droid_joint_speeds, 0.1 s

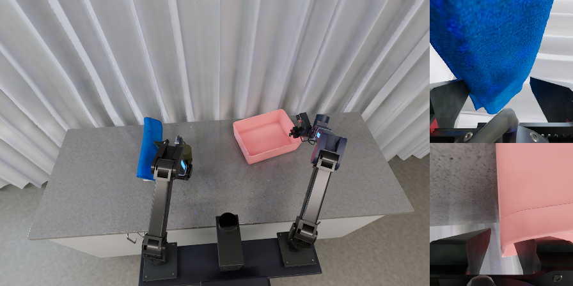R joints -26 151 109 -13 -33 -26, 577 -432 76, 67 28 -68, -24 96 16, 30. L joints -14 148 67 72 -68 80, 499 294 134, 59 80 -6, 1 7 100, 75. Camera -148 50 1085, 56 -4 -83, -9 -100 -2

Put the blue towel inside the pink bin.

[0.00, 0.00, -0.02, 0.01, 0.00, 0.00, 0.65, -0.01, -0.19, -0.08, -0.15, 0.01, -0.02, 0.58]
